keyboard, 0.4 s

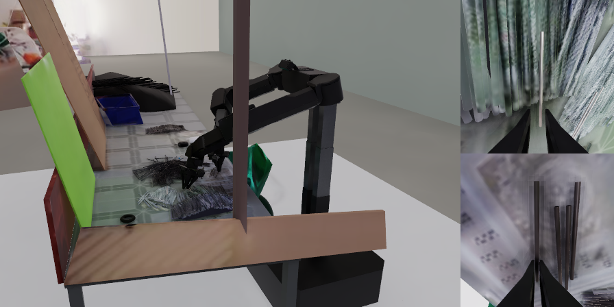R -56 783 1908, 1 100 -1, -98 2 19, 5. L -203 779 1688, -28 91 -29, -78 -39 -48, 16. Camera 795, 0 34 94, 100 0 0

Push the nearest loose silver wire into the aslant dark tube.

R> x5 L> a1 r1 x11
